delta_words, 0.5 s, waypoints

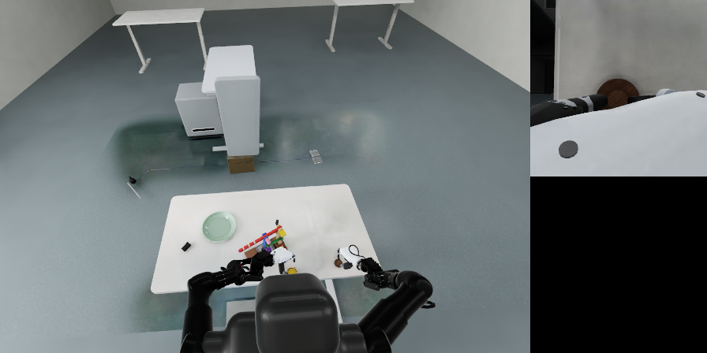R 362 1215 435, -50 87 -3, -6 0 100, 15, tips -26 119 184, -32 161 205, -38 125 157, -59 130 148, -79 136 140. L 99 1169 394, 41 85 -34, 57 6 82, 64, tips 9 102 196, 9 197 200, 23 127 151, 45 133 146, 66 138 140. Camera 1238, -2 76 65, 100 2 0

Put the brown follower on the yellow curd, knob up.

R up 31 tipaway 0 close 15t500500500l500500500 L right 0 open 5t500501500i500499500
